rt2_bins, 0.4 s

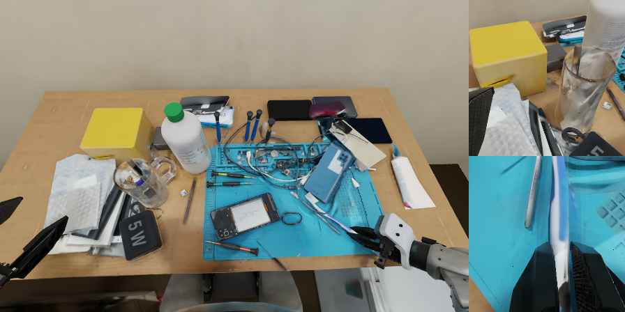R 141 -290 12, 44 55 -72, 76 -65 -3, 9. L 164 280 209, 90 -35 -27, -36 -93 3, 82. Camera 100 1 501, 46 -3 -89, -3 -100 2

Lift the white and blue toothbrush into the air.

0 120 130 142 154 177 113 255 128 128 128 128 128 128 0
